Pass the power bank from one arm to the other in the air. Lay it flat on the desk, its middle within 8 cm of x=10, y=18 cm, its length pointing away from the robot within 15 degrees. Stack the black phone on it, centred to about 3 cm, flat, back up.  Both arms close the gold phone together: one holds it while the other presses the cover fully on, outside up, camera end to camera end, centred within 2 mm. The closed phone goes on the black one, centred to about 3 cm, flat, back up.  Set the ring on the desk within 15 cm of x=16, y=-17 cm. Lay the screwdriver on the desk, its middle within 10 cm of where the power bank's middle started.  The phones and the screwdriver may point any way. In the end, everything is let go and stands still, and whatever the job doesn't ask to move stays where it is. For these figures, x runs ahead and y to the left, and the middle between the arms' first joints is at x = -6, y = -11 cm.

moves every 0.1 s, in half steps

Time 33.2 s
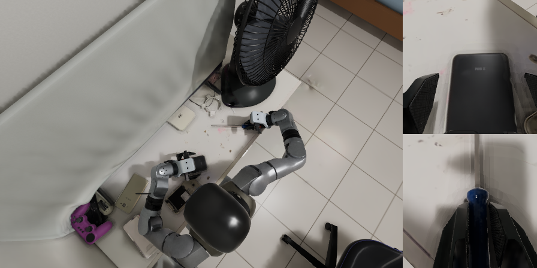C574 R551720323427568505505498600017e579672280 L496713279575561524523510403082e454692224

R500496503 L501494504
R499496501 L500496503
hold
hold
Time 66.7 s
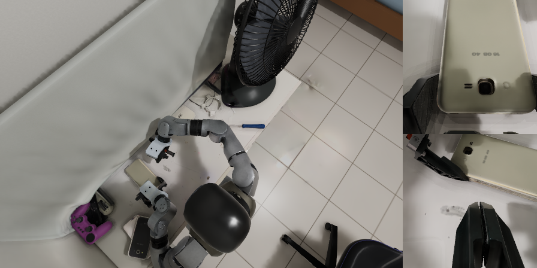C574 R455705282467567434411501546000e514672303 L445719259449567554573501569078e464702194

L507482499507540504490
L514480512508542503490
L516480520507542504490
L516482523506540506490
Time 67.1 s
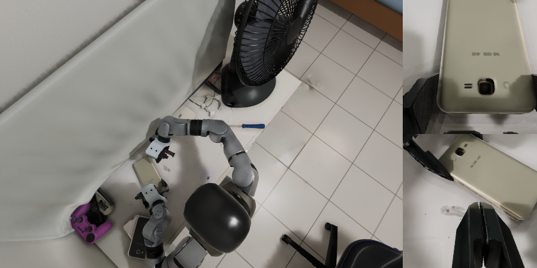C574 R455705282467567434411501546000e514672303 L449718260466567566588498547078e461697188

L518484525506540506490
L518486527506540506490
L518488527506542506490
L518488530506542506490
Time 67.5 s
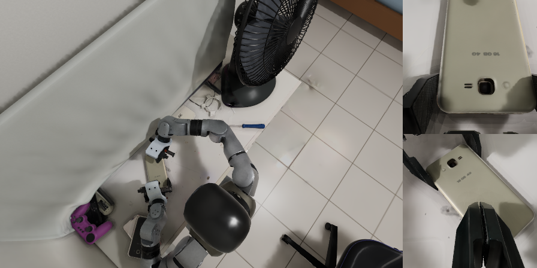C574 R455705282467567434411501546000e514672303 L454718264486566574598497521078e458694188

L518488530506540506490
L519488532504540504490
L512500524506532506490
L504512521506522506490
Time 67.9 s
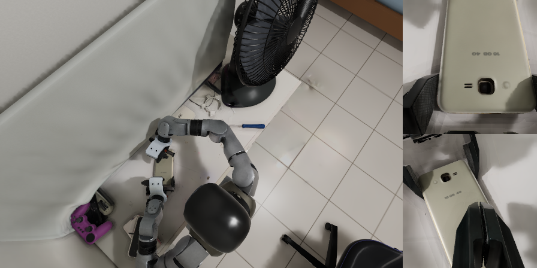C574 R455705282467567434411501546000e514672303 L459719268504565576600496498078e455692191

R506514497e506496503 L494508514506510506509
R510526496501496499500e506502503 L493504507501502504500
R510524493 L492502500
R507522493 L492502500
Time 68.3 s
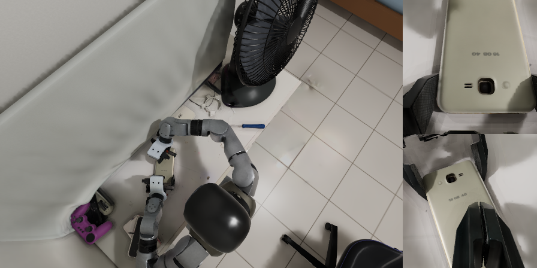C574 R456708281468568434410501545000e515672303 L459720269506563577600498495078e455692191

R509524495501498499500 L493502498
R509524495 L493502498
R507520496503496500500 L492502497
R507518499 L492502497
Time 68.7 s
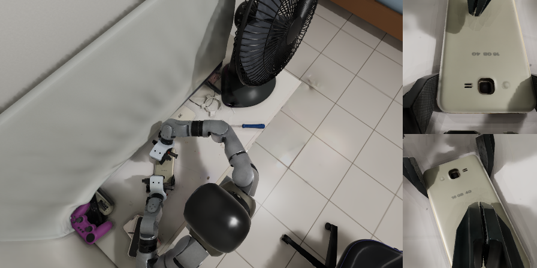C574 R458711281469568434410501543000e516673303 L459720269506563577600498495078e455692191

R506518497 L492502497
R506518497501498499500 L493502498
R506516497 L493500498
R506512497 L493500498
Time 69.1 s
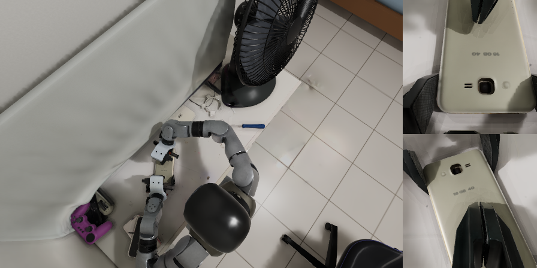C574 R458713281469569434410501543000e516674303 L459720269506563577600498494078e455692191

R503510497 L494500500
R503506497 L494500500
R501506499 L496500498
R501506499
R501506499
R501504499
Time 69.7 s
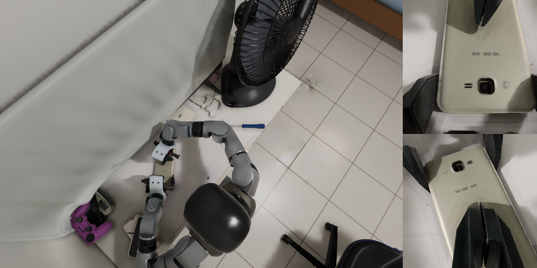C574 R459714281470569434409501542000e516674303 L459720269506564577600498495078e455692191

hold
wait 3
R500508497
R500516497
R500514500
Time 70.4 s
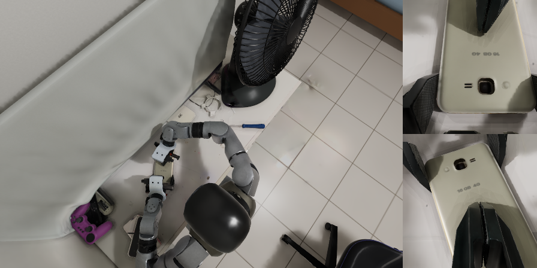C574 R459715280470569434409501542000e516675303 L458720269505564577600498495078e455692191

R498516504
R501520504
R504518504
R507524507
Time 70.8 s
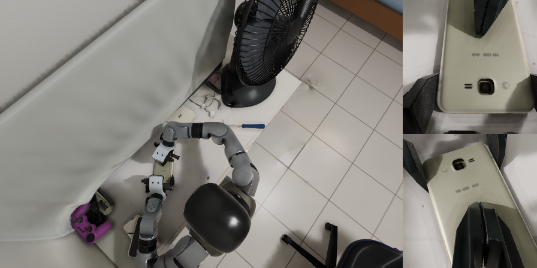C574 R458716280469567433409499541000e516676302 L458720269505564577600498495078e455691191

R508530509
R508528509
R512530510503502494500
R514534512503502494500
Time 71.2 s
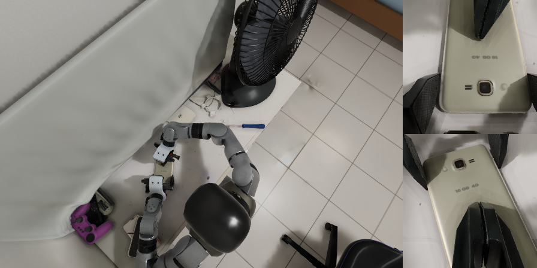C574 R458717280468566432408497540000e516677302 L458720269505564577600498495078e455691191

R515534510504502493500
R517540512504504490500
R517546515503506489500
R517544515503506489500
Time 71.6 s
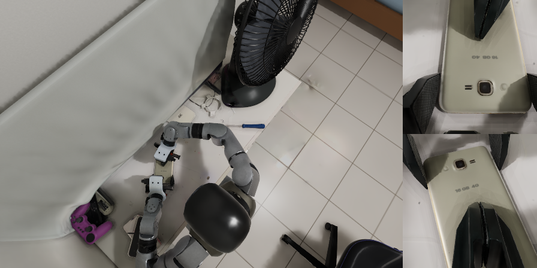C574 R458717280468564430408495538000e516678302 L458720269505564577600498495078e455691191

R519550517505508487500
R522558520506508486500
R522558520507510485500
R523564522508510482500
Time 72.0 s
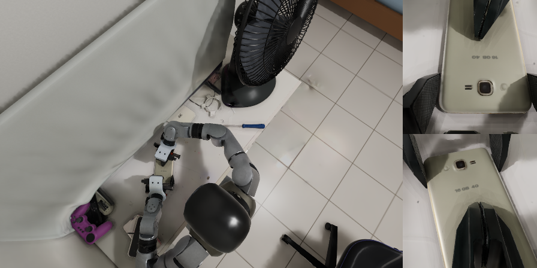C574 R458717280467562429407492536000e515679301 L458720269505564577600499495078e455691191

R500500500500500500500
R500500500
R506506500
R506510503
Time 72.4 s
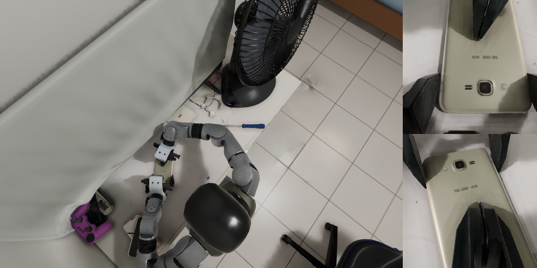C574 R458717280467562429407492536000e515679301 L458720269505564577600499495078e455691191

R506512503
R506512503
R506496503 L501500501500502500490
R506480503
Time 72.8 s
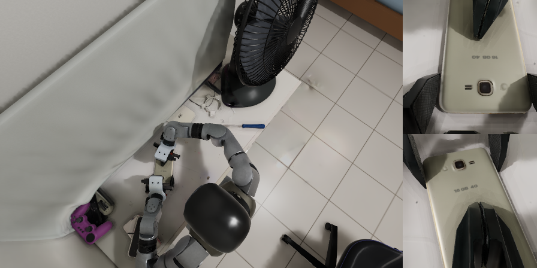C574 R458717280468563430407493537000e516679301 L458720269505564577600499495078e455691191

R506476503
R501474501
R493478510496516501500
R485484522496534501500
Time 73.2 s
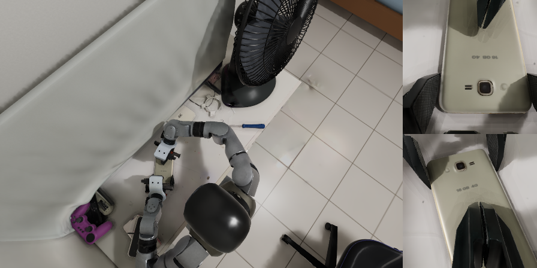C574 R458715282465564432409495542000e518677303 L458720269505564577600499495078e455691191

R482486528494546503500
R482488528494548503500
R485486528494546503500
R485486531494546503500
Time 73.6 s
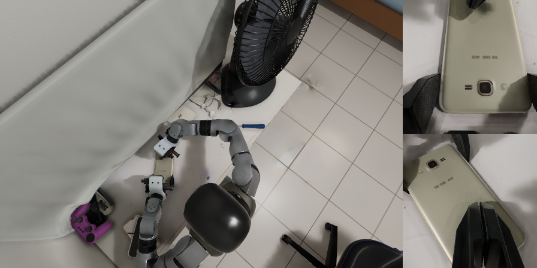C574 R456714287447563444425495566000e524676305 L458720269505564577600499495078e455691191

R488486531494548503500
R489486532496548504500
R491486534497548503500
R492486535497548503500
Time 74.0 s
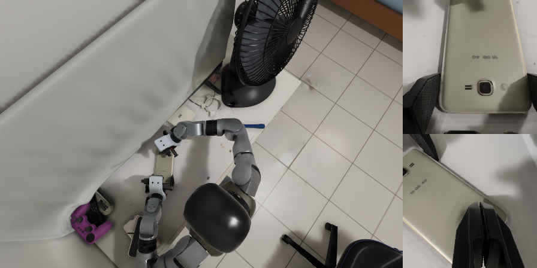C574 R455713292432562461447495585000e529676306 L458720269505564577600499495078e455691191

R496486537497548503500
R500486538496548504500
R503484538496546504500
R505484540497546506500
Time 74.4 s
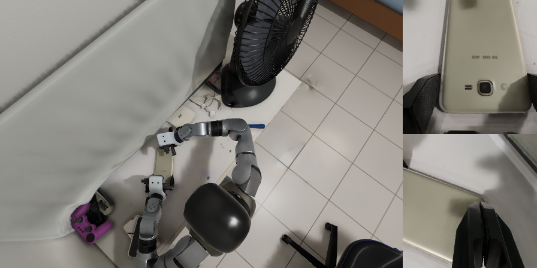C574 R456713298423561482474496596000e534677306 L458720269505564577600499495078e455691191

R507484543498548504500
R510484543498548504500
R514484544498548504500e519520493
R516486546498548504500e517522492
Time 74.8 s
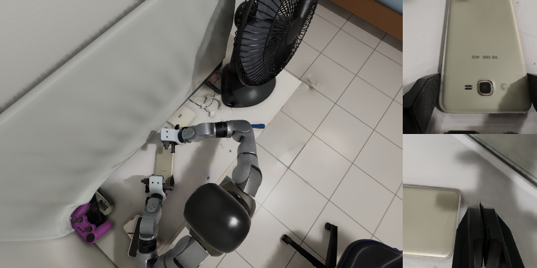C574 R459712305420560505503496600000e537680305 L458720269505564577600499495078e455691191

R519484549500546503500
R523482547500546506500
R528486547498546504500
R533484549498548504500
